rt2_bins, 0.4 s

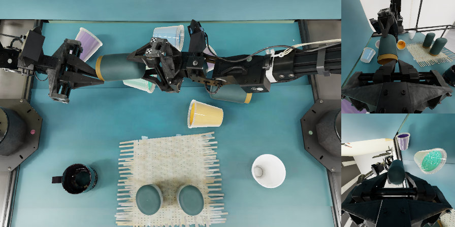R 142 86 153, 24 92 -31, -19 -27 -94, 56. L 120 180 127, -14 -97 -21, -99 15 -3, 6. Camera -129 4 677, 28 0 -96, 0 -100 0

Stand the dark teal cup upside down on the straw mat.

0 129 128 129 128 128 128 46 128 128 128 128 128 128 156
